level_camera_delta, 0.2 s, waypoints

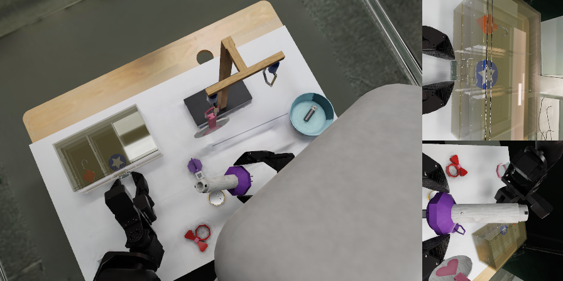R 60 852 63, -79 62 -1, -10 -11 99, 66. L -224 1000 79, -34 67 66, 89 0 45, 34. Camera 1023, 0 98 18, 100 0 0

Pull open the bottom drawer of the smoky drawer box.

R500500500502500499459 L520499460501499499466
